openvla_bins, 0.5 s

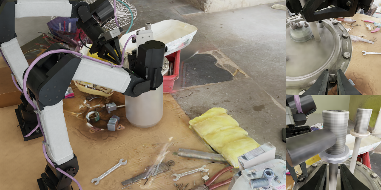R -10 -141 1170, -20 -53 83, 98 -16 14, 17. L -80 -115 1219, 63 76 -14, -67 44 -60, 11. Camera 859, 0 -82 -58

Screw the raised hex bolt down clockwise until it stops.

128 130 128 128 128 127 0 133 123 132 131 140 139 74
